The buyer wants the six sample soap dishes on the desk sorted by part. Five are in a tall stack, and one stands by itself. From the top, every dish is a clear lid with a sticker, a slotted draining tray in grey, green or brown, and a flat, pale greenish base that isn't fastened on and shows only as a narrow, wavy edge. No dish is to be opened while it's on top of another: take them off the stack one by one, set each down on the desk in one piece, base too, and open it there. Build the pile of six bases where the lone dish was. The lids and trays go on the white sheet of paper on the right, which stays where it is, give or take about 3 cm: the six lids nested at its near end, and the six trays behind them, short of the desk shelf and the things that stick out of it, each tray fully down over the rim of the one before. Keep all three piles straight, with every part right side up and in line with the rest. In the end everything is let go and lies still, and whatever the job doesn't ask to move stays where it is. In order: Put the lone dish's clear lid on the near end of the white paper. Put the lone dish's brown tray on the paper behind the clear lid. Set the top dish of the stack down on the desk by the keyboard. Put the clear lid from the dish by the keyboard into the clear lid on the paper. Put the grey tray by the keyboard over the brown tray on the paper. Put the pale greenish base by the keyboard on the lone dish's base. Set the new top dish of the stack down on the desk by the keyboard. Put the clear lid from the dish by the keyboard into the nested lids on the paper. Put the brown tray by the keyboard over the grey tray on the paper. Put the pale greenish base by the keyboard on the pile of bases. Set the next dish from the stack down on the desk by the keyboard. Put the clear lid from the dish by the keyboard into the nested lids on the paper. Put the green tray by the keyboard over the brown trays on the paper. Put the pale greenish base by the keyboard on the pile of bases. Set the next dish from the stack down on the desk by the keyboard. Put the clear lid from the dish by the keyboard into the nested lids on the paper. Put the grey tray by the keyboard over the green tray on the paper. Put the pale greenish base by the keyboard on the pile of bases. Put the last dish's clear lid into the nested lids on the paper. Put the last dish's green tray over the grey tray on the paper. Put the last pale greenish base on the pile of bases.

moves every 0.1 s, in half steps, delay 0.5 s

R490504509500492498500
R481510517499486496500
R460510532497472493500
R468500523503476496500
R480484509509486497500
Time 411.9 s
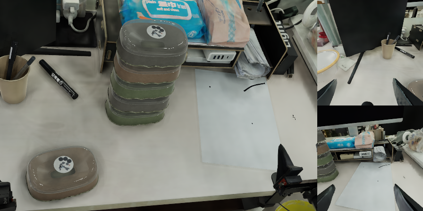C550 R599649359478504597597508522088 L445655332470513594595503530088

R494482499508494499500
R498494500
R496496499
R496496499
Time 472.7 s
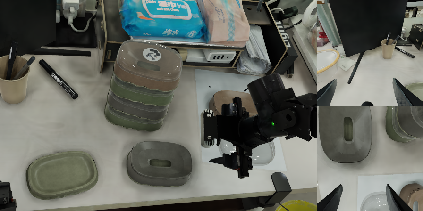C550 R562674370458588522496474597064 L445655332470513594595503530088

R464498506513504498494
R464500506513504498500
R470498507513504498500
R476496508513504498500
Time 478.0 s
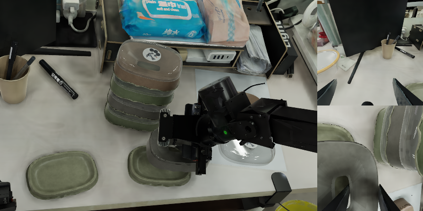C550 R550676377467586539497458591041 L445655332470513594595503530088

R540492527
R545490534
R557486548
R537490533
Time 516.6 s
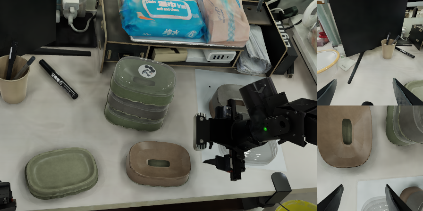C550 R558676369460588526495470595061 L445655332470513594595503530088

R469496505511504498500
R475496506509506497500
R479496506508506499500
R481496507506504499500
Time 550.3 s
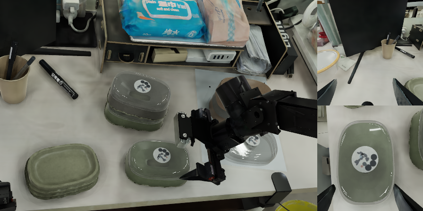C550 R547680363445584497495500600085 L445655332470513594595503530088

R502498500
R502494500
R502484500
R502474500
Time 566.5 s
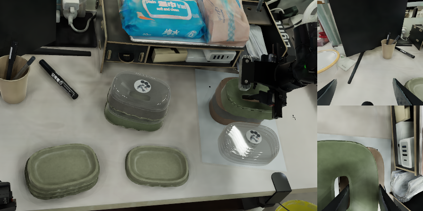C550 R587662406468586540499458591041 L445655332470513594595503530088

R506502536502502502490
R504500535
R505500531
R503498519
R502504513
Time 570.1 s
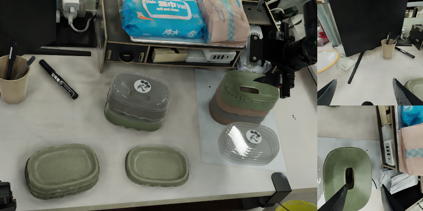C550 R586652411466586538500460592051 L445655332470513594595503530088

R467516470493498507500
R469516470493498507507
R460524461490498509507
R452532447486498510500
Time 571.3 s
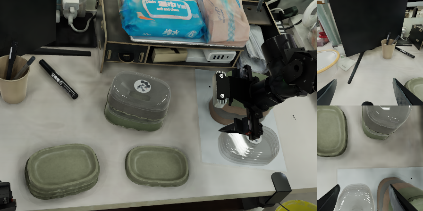C550 R566666384455588515498482598074 L445655332470513594595503530088

R465522468492498509500
R473520479495500507506
R477522482495500507506
R477524478493500507500
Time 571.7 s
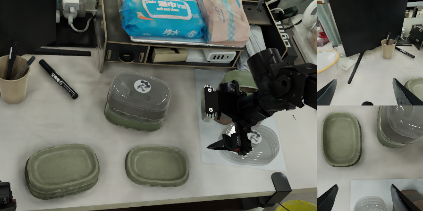C550 R560671376452587508497489599080 L445655332470513594595503530088

R481522482495500505500
R482518487495500505500
R486516489
R488514490
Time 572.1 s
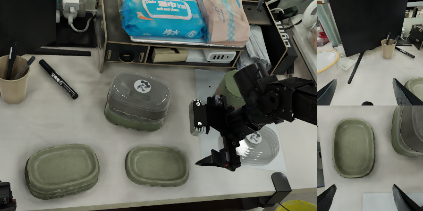C550 R555676369449586503496494600086 L445655332470513594595503530088

R488512490495498503500
R486512489
R488514490
R489510492
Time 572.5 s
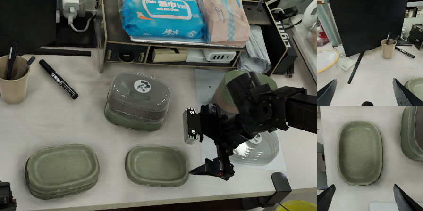C550 R552679366448585501496497600087 L445655332470513594595503530088

R494506497
R496504499
R496504499
R496502499
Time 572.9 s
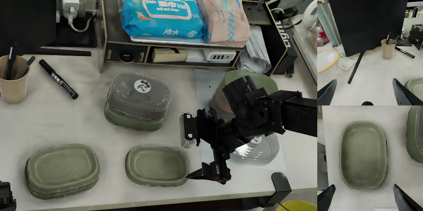C550 R551681364447585499495498600087 L445655332470513594595503530088

R496502499
R496502499
hold
hold
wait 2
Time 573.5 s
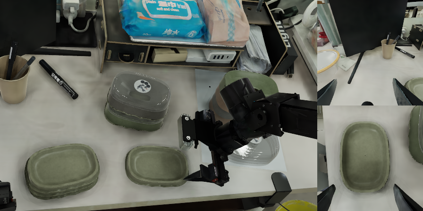C550 R550682364447585499495498600087 L445655332470513594595503530088

R498518498
R498534498
R494534499
R487522502500500502500
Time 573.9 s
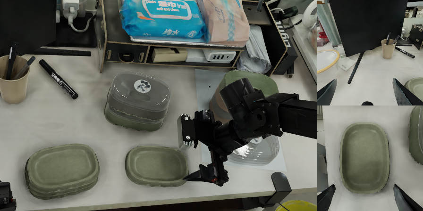C550 R550682364446584499495499600087 L445655332470513594595503530088

R481508503
R482502501
R487498504
R495498505
R499498504502500500487
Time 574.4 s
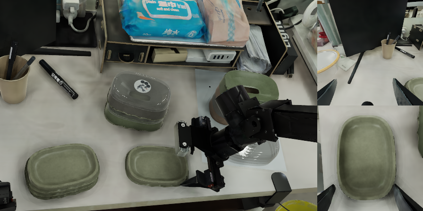C550 R549688363446584498495500600087 L445655332470513594595503530088

R499498504502500500487
R499498504502500500492
R499498504502500498494
R499498504502500498494
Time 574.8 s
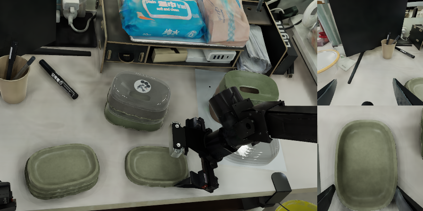C550 R546688363446584497495500600087 L445655332470513594595503530088

R500498502502500498494
R502492502500500500504
R502484500
R492460499
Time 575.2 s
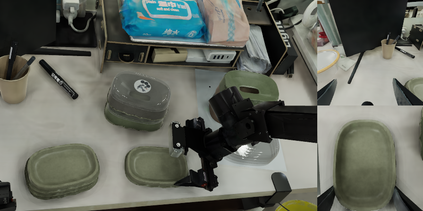C550 R546688363446584497495500600081 L445655332470513594595503530088

R480440497500496500500
R453428490500492500500
R434428483498488498500
R424452479498488498500
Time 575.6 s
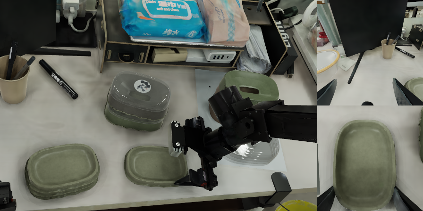C550 R546688363446584497495500600081 L445655332470513594595503530088

R428480482498488498500
R434498483497490495500
R453496490498494498500
R451498492500492498500
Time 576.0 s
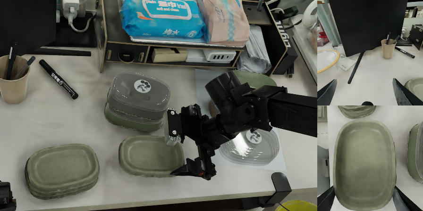C550 R537675363445583496489498599081 L445655332470513594595503530088

R441504490498490498500
R427506486498488498500
R449504487498492498500
R453504492500492498500
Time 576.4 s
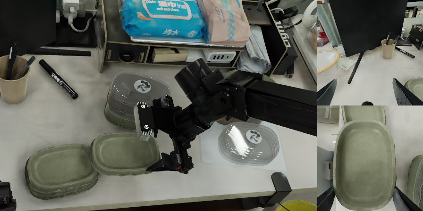C550 R524672360446583491481499598081 L445655332470513594595503530088

R452504494500492498500
R451504492500492500500
R461502489500494500500
R469502493500496500500
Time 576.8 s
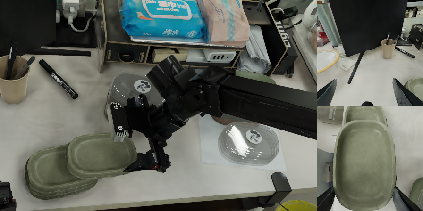C550 R513672358447584487475499597081 L445655332470513594595503530088

R480502497
R484504497498498498500
R486504498
R487506496500498498500
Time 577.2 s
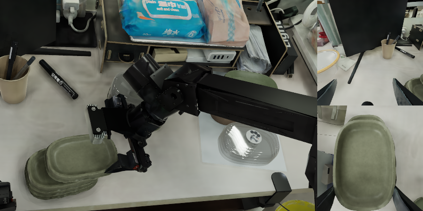C550 R503673357447584484469499595081 L445655332470513594595503530088

R487506496
R486506498500498498500
R486506498500498500500
R490506498
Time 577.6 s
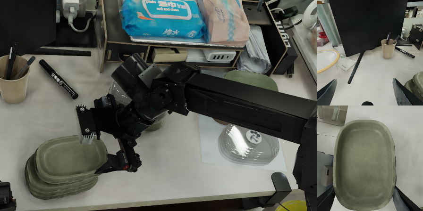C550 R500674356448584483468499595081 L445655332470513594595503530088

R494502499
R498498500
R498496500
R498496500
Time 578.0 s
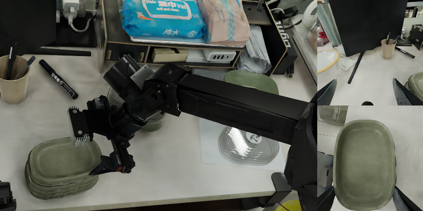C550 R497675356448584482467499594081 L445655332470513594595503530088

R498496500
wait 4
R500504502500498500500
R500510502
R500510502
R502510500500498498514
R502508500500498498508
R502508500500498498505
R502508500
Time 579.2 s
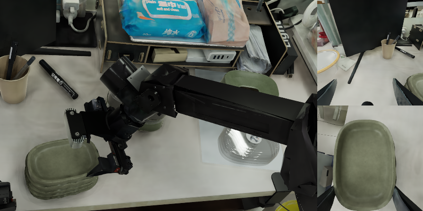C550 R496676356448584482466499594081 L445655332470513594595503530088

R504508499
R504506499
R502504500
R502504500
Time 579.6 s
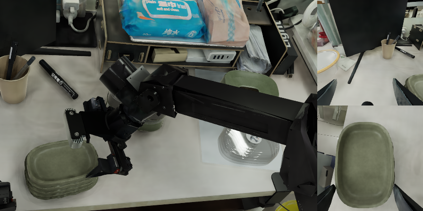C550 R496676356448584482466499594087 L445655332470513594595503530088

hold
hold
hold
R506484503
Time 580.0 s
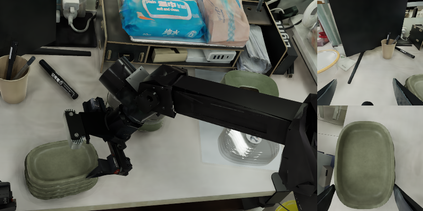C550 R496677356449584482465499594087 L445655332470513594595503530088

R510468504
R521458506500504502500
R529452507
R547458510500508502500
R563466509498512502500
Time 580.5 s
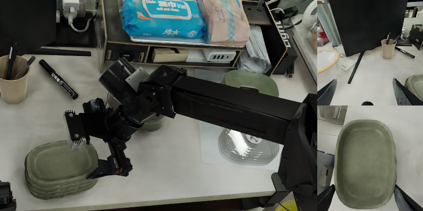C550 R496677356449584482465500594087 L445655332470513594595503530088

R566470507500512502500
R565480511499512504500
R567490513501512506500
R571496512499514506500
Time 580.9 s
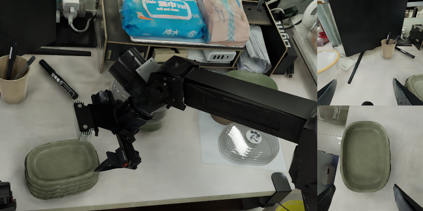C550 R502670357449584484468499595087 L445655332470513594595503530088

R539494507501508506500
R539498511501508506500
R551508511499508506500
R566510515499512506500
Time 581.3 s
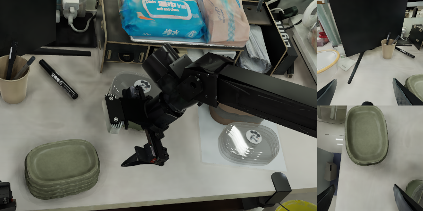C550 R514667359448585487475500597087 L445655332470513594595503530088

R541502511501508504500
R535502520501508506500
R542508529501510506500
R556514540501514504500
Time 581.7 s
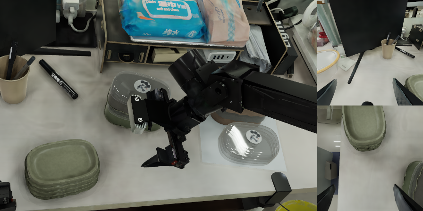C550 R527669361446584491483500599087 L445655332470513594595503530088

R548512549501512504500
R539510555501510506500
R531512556501510506500
R526512559501510506500
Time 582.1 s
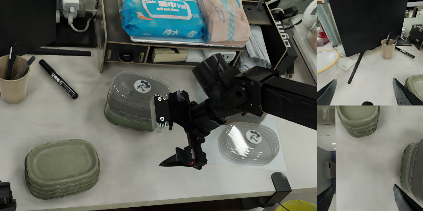C550 R535670364445583494489500599087 L445655332470513594595503530088

R521510567501510506500
R517510564499508506500
R504512562499508504500
R493512554499508504500
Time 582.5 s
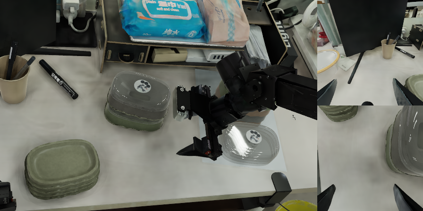C550 R545673375444583500500499600087 L445655332470513594595503530088

R489510539497506504500
R479506525499506504500
R469504513
R468502509
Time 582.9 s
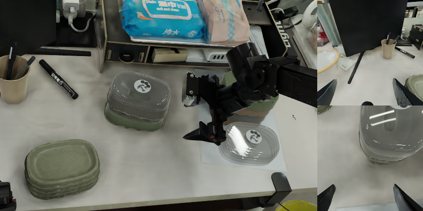C550 R550676387443582505507498600087 L445655332470513594595503530088

R472502507
R478502508
R483502507
R483502505
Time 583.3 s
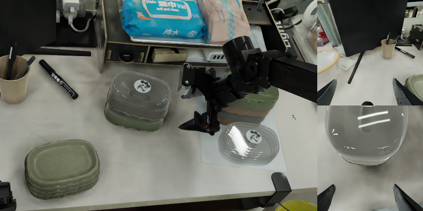C550 R548678394443582507510499599087 L445655332470513594595503530088

R483502507
R483502507
R487500504
R491500503
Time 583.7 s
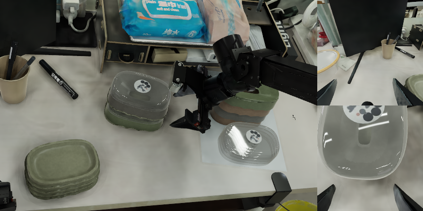C550 R544679395442581507511499599087 L445655332470513594595503530088

R495498503
R497500504
R498500502
R498500502
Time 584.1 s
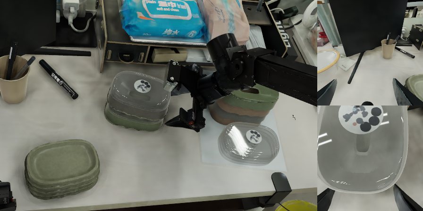C550 R541680396442581507511499599087 L445655332470513594595503530088

hold
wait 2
R496502499500504500500
R494502497500506500500
R493502495498508500500
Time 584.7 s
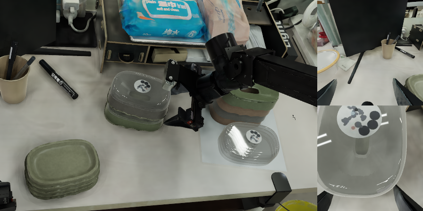C550 R540680396442581507511499599087 L445655332470513594595503530088

R494498497500508502500
R490494498502508502500
R486492500502508502500
R481492503
R483492505
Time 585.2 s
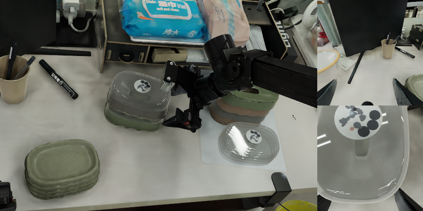C550 R540681396443581508514499599087 L445655332470513594595503530088

R489492506
R495496503
R500500502500500498487
R502498500500500498487
